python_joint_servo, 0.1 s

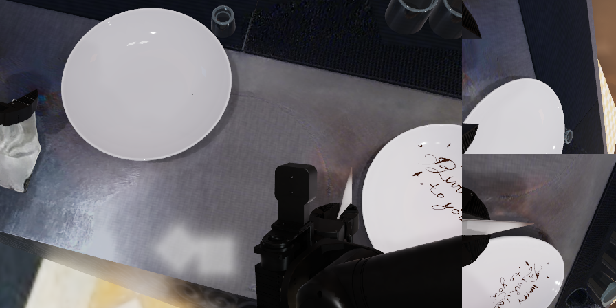R joints -139 -18 134 -148 -165 -26 -80, 362 -140 82, 58 -40 -70, -4 -88 47, 18. L joints -6 45 33 -127 14 80 -56, 471 437 112, 75 -32 -58, -38 -92 1, 94. Camera 154 0 872, 32 7 -94, 21 -98 0
right.servo_j([-2.417, -0.316, 2.342, -2.578, -2.883, -0.446, -1.392])
right.gripper.move(0.018)
left.servo_j([-0.107, 0.790, 0.571, -2.211, 0.252, 1.400, -0.976])
left.gripper.move(0.094)

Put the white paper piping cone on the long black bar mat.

right.servo_j([-2.443, -0.334, 2.408, -2.421, -2.806, -0.234, -1.273])
right.gripper.move(0.012)
